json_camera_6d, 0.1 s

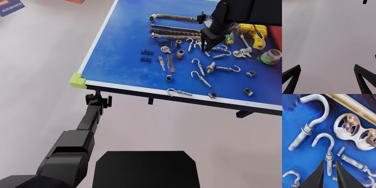R 290 -202 561, 0 48 88, 90 -38 21, 21. L -255 13 797, -11 -44 89, 98 7 16, 99. Base. Camera 407, 0 -50 -87
{"right": {"position": [0.290, -0.202, 0.561], "rotation": [-0.435, -0.789, 0.433, 0.900, -0.379, 0.214], "gripper": 0.021}, "left": {"position": [-0.255, 0.013, 0.797], "rotation": [0.136, -0.893, -0.429, 0.985, 0.075, 0.156], "gripper": 0.099}, "base": [0.000, 0.000, 0.000]}

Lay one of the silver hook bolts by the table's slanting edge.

{"right": {"position": [0.289, -0.200, 0.565], "rotation": [-0.435, -0.791, 0.431, 0.900, -0.379, 0.213], "gripper": 0.022}, "left": {"position": [-0.254, 0.013, 0.797], "rotation": [0.137, -0.894, -0.427, 0.985, 0.076, 0.157], "gripper": 0.099}, "base": [0.000, 0.000, 0.000]}
